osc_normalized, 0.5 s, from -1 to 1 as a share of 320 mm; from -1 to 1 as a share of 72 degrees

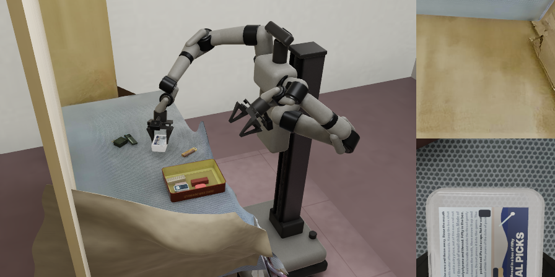R 487 -90 115, 15 31 -94, 90 -45 -1, 60. L 279 261 358, 79 0 -62, -3 100 -4, 89. Camera 829 1504 1233, -28 -78 -56, -94 33 0

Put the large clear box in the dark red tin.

[-0.038, 0.225, 0.000, -0.003, -0.005, 0.185, 0.57, 0.000, 0.000, 0.000, 0.000, 0.000, 0.000, -0.99]
